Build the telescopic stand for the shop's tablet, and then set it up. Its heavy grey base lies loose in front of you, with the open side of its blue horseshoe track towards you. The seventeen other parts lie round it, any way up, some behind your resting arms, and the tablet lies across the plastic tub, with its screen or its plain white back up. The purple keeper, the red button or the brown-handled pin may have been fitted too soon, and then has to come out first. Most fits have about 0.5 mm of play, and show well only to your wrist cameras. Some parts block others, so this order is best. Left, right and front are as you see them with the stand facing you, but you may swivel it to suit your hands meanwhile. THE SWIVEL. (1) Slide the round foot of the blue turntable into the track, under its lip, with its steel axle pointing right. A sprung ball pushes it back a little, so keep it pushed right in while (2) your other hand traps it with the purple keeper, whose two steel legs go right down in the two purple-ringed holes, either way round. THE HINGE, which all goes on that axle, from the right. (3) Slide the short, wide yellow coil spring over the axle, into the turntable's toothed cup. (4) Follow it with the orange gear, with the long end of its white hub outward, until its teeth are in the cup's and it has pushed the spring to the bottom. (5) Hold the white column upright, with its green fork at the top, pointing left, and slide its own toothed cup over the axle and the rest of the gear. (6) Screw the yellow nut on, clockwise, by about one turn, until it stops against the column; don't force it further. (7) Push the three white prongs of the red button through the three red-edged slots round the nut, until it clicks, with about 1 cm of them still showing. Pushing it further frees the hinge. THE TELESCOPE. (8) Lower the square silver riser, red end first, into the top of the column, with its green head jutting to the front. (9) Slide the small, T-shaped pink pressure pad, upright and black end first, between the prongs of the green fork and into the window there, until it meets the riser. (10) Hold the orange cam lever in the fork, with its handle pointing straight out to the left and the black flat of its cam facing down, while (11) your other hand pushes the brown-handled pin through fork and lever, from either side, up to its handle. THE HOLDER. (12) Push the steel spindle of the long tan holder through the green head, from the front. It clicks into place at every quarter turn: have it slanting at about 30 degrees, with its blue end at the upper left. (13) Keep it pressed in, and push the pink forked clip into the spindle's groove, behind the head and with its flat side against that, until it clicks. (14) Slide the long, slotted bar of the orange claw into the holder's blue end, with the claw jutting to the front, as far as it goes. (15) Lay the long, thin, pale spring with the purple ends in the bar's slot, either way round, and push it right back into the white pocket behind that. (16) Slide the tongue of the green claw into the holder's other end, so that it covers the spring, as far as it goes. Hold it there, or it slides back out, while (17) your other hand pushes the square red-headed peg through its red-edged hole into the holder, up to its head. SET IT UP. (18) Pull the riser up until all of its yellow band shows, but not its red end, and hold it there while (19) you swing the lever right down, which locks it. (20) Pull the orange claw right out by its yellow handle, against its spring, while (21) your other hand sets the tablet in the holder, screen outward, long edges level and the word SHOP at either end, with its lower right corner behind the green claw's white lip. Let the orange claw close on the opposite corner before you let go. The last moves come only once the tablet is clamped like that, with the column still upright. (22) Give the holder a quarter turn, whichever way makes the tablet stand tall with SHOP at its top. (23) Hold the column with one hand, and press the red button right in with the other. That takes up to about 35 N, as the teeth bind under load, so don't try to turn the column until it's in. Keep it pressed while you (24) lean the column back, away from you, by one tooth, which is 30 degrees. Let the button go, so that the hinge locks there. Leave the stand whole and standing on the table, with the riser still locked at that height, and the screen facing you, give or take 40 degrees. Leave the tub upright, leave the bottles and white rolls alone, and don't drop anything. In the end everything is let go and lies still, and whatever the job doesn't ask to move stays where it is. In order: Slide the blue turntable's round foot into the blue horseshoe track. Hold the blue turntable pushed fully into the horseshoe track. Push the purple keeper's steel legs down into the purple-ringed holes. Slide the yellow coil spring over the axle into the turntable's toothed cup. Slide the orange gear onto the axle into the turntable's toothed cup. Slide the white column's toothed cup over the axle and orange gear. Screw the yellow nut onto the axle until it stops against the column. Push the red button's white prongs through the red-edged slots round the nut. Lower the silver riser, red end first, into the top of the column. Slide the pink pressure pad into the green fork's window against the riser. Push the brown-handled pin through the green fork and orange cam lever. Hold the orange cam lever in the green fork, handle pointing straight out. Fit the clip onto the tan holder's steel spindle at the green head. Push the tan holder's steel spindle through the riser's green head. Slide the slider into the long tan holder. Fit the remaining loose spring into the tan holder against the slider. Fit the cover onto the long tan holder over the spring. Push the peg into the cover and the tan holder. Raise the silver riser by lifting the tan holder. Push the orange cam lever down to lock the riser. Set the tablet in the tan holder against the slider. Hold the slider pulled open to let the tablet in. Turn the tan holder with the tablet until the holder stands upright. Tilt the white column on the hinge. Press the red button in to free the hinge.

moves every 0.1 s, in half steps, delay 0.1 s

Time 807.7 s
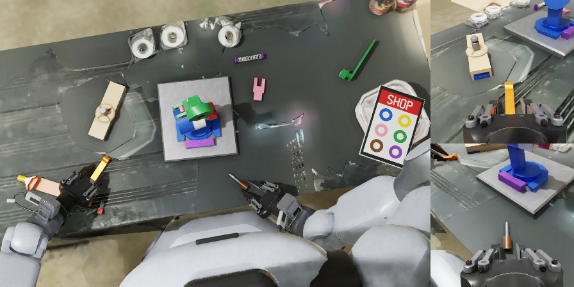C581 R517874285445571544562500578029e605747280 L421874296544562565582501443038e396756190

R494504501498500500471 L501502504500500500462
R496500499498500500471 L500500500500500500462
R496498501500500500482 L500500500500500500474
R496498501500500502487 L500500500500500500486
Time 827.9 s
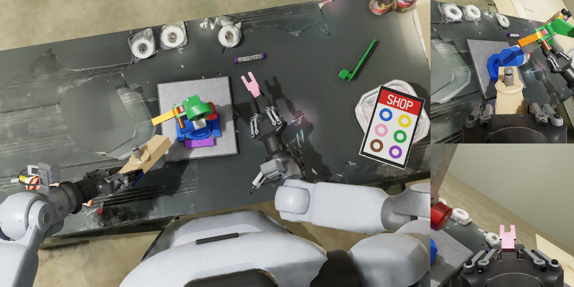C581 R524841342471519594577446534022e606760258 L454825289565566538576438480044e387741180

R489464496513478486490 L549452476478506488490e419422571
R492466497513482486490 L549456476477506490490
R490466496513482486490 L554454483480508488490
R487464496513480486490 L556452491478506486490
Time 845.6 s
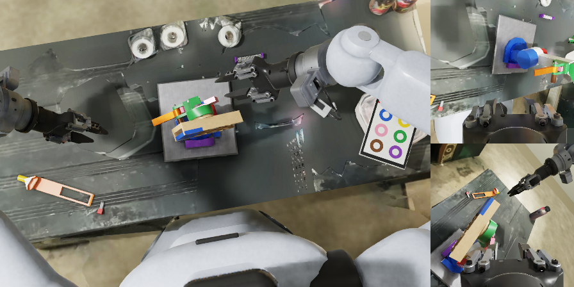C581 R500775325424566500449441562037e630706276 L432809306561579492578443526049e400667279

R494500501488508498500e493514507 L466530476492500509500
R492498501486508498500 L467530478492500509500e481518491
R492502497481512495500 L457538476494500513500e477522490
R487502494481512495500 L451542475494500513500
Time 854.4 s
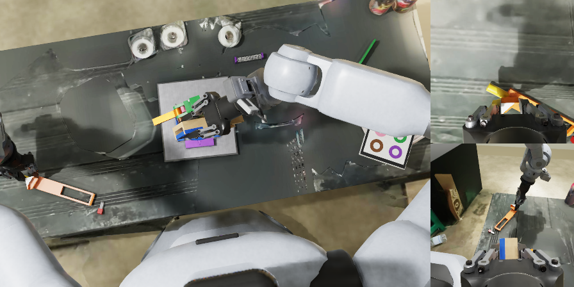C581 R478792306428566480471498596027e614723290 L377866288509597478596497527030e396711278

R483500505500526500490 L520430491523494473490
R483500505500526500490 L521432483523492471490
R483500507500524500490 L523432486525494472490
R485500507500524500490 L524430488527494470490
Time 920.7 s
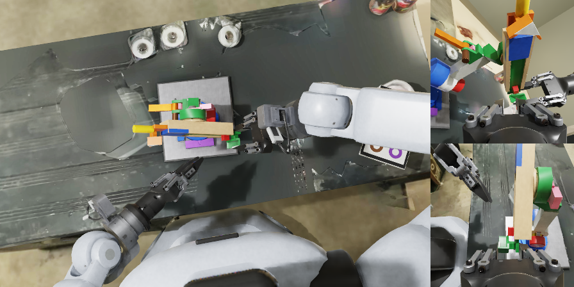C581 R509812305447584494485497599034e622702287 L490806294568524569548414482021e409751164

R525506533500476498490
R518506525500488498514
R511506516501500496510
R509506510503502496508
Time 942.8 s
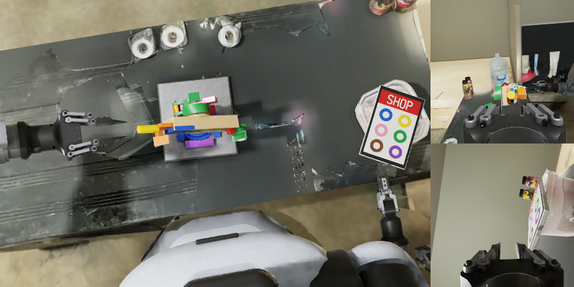C581 R601838293489489599513598512027e600761198 L456764302595528516515504401027e365704210

R531532475491512515500e470512485
R538532478491516519500e467512482
R533532475491516515500
R526526478492510511500
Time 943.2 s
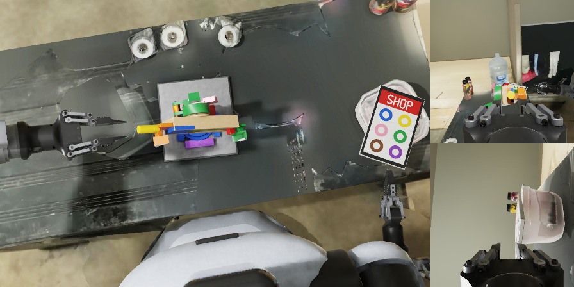C581 R608844290500493600504600507027e595763196 L456764302595528516515504401027e365704210

R523524484492508511500
R520520487494506509500
R515518486497504508500
R509514493497502506500e482508497
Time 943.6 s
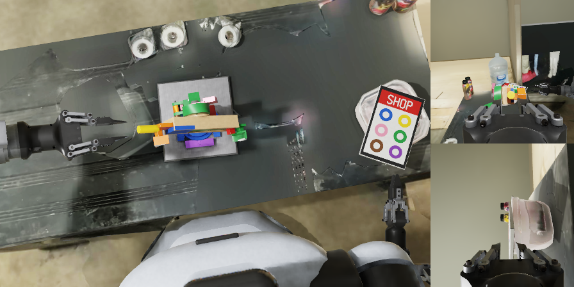C581 R612847288505496600499600504027e593764196 L456764302595528516515504401027e365704210

R506510501e483506495
R509506506498502502500
R507506507498502502500
R503506507
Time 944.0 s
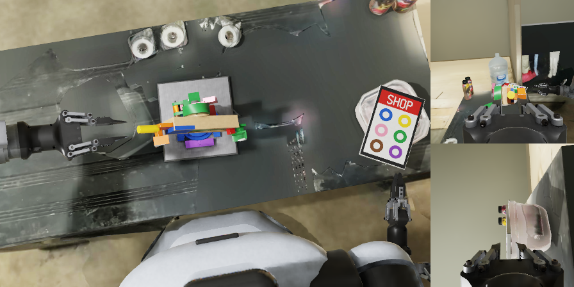C581 R614848290507497600498600503027e591765196 L456764302595528516515504401027e365704210

R500506502
R499506496
R499506492
R497504491
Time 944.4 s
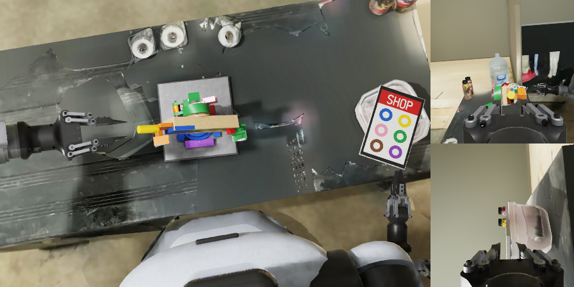C581 R614848291507497600498600503027e591766197 L456764302595528516515504401027e365704210

R497504491
R497504493
R497504493
R497504491
R497504491
R497504491
R499504492
R499504492
R497504491
R502504511497500504500
R505502527
R505498529500500502500
R504498525
R501502518
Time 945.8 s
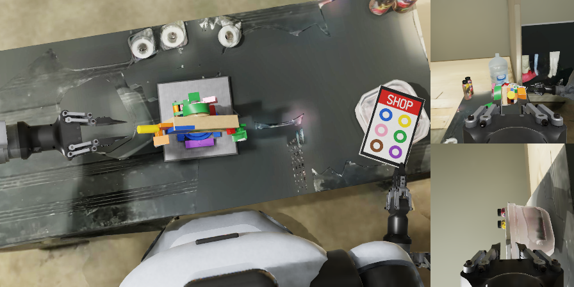C581 R615848297508497600497600503027e591766198 L456764302595528516515504401027e365704210

R502500514
R501500508e493500495
R501502506e491502494
R501504506
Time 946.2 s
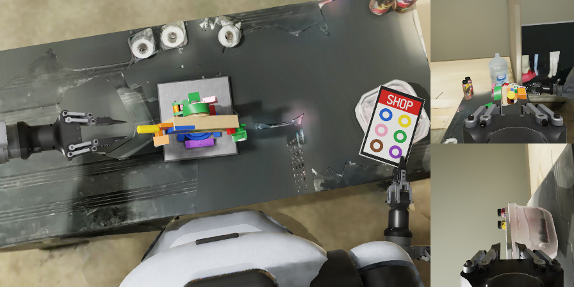C581 R616848300509497600497600503027e591767199 L456764302595528516515504401027e365704210

R498504510
R496504510
R497504504
R498502498498500502473
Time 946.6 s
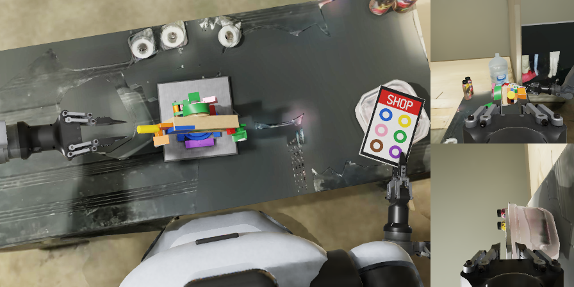C581 R616848303509497600497600503027e590768200 L456764302595528516515504401027e365704210

R499504496498500502473
R497504493498498502484
R497504491500498502493
R497502493500498502493
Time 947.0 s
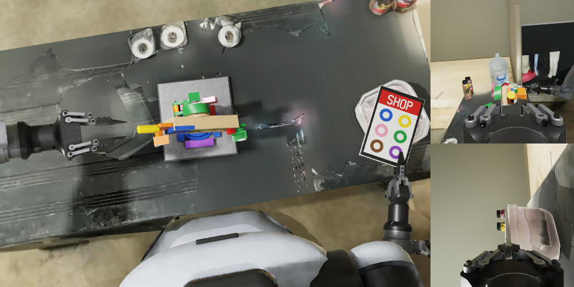C581 R616848303509498600497600502008e590768200 L456764302595528516515504401027e365704210

R495502493500498502493
R495502495
R495502495
R495502495
R495502495
R495502495
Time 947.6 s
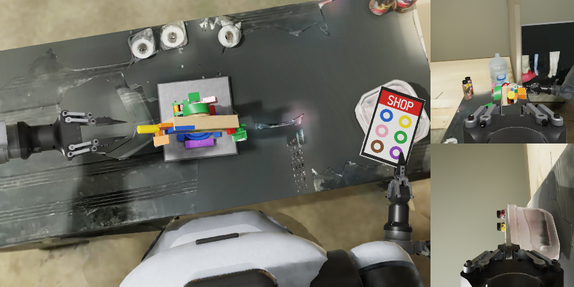C581 R616848303509498600497600503008e590768200 L456764302595528516515504401027e365704210

R497502495
R497502495
R499502496
hold
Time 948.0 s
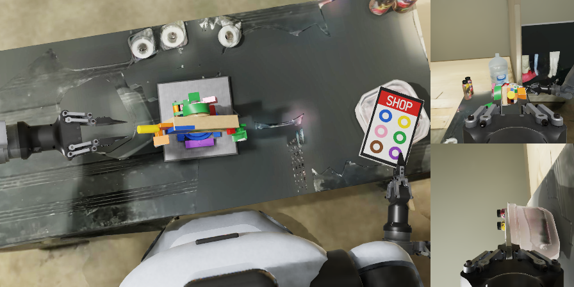C581 R616848303509498600496600503008e591767198 L456764302595528516515504401027e365704210

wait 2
R500484498 L522508502
R500466498 L542514501502502502500
R496444499503498496493 L551512497
R491430505505496495493 L543510497
R481426505510490490493 L533510499
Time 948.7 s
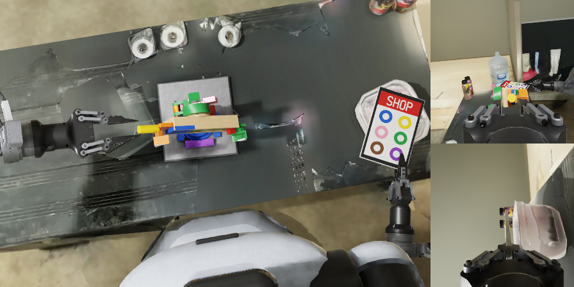C581 R614840302507498600498600502008e593762193 L463767303594530516515505401027e366706212

R471424503515484484493 L529508497
R477446502512486488493 L521506497
R476448500513486486493e504490490 L513504496498502500473
R468438499515484482493e506488489 L507502497498502500473
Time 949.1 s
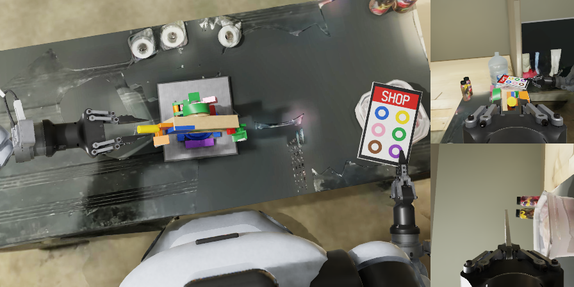C581 R608829302494490599507599510008e597758189 L466768303594529516515505401018e366708214

R478440500515488486493 L505502497500500500483
R475442502515484486493 L494496497500500500487
R469434501517482483493 L487490496500500500487
R474442500515486484493 L484488497500500500487
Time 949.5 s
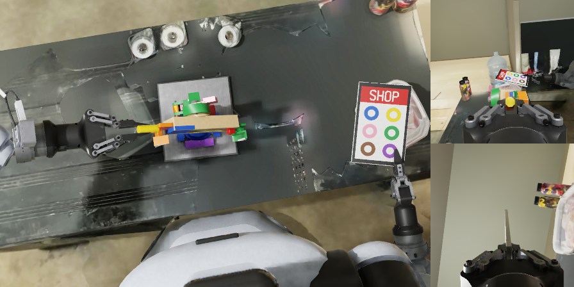C581 R602817301482481596517596522008e599755187 L465768303594530515515504401015e366707213

R472442499513486484493e508484487 L484486499
R468436499515482482493e510480488 L482482499
R476438500515486486493 L484482499
R473440502515486484493 L484482499
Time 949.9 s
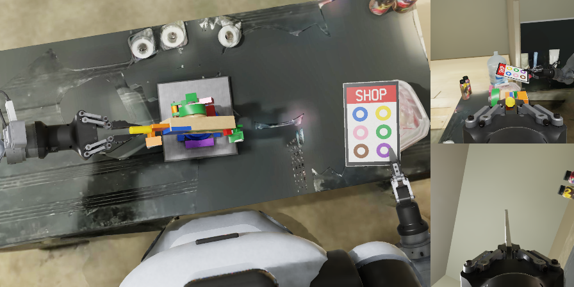C581 R596808300470476592523592531008e602751186 L462766302594530515515504401015e366706212

R468434499515482482493 L482482497
R473440502515484484493 L482482499
R471440501515484484493 L482482499
R466436498515482482493 L480482499
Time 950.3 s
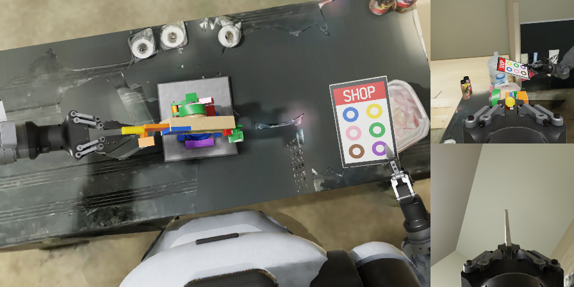C581 R589796300455472585530585544008e608746185 L459764301594530515515504401015e365704210

R472438499515486486493e515480494 L484482499
R470440499515486486493e513480496 L492488501
R464436498517482485493 L498492502
R470440499515484484493 L498492502
